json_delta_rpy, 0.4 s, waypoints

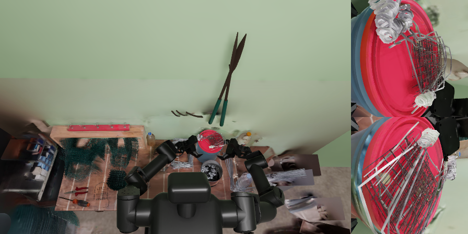R 462 -255 135, 34 78 -53, 91 -40 0, 107. L 472 -134 138, 24 -81 -53, -96 -28 -1, 107. Camera -96 45 1479, 52 0 -86, 1 -100 1

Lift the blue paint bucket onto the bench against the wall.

{"right": {"position": {"x": -0.2, "y": -3.2, "z": -1.3}, "rotation": {"roll": -0.3, "pitch": 0.3, "yaw": -0.2}}, "left": {"position": {"x": -2.3, "y": 4.3, "z": -4.1}, "rotation": {"roll": 0.4, "pitch": 0.5, "yaw": 0.0}}}
